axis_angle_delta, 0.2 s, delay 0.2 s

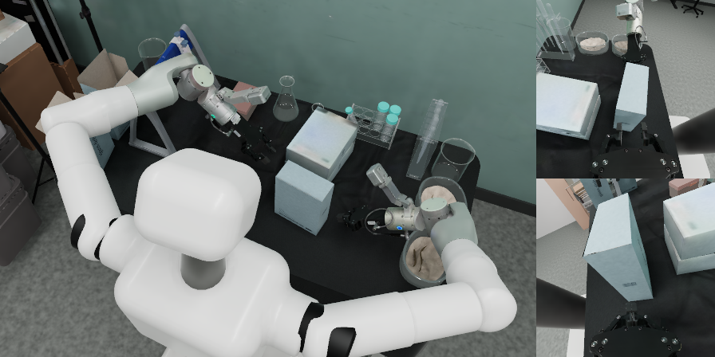R 411 -145 100, -5 85 -53, 94 -13 -31, 0. L 441 85 218, -7 -79 -61, -99 -3 14, 31. Camera -250 -233 1255, 50 23 -83, 42 -91 0

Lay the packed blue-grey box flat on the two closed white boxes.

right position: 0.1 0.0 0.1; rotation: 0.26 -0.88 -0.39 0.2
left position: 0.3 0.8 -4.5; rotation: -0.26 0.71 -0.66 7.0; gripper: 3.1
